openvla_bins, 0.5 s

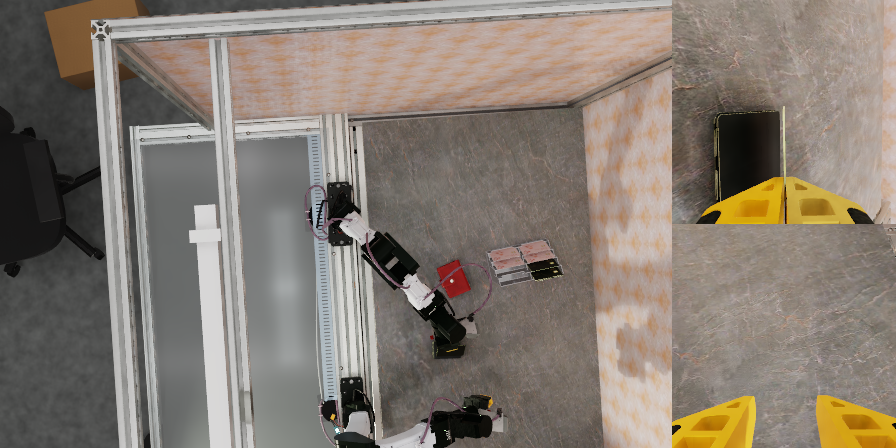R 444 539 1849, 72 0 70, 0 100 0, 32. L 354 373 1947, 37 67 65, 4 68 -73, 0. Camera 2000, 2 0 -100

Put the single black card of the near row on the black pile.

128 128 128 128 128 128 87 125 132 143 128 127 134 0
